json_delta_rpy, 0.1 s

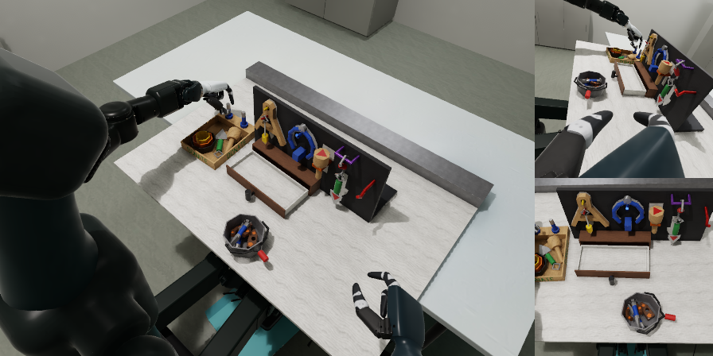R 379 -352 257, 30 89 -33, 94 -22 26, 24, tips -6 70 200, 0 112 197, -12 80 139, -35 88 135, -57 99 133. L 686 353 97, 26 -45 -86, 87 49 1, 37, tips -16 77 182, -7 167 173, 5 111 123, 28 117 119, 51 127 115. Camera 28 -422 942, 47 43 -77, 67 -74 0

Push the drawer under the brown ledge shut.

{"right": {"grip": 0.31}, "left": {"grip": 0.46}}
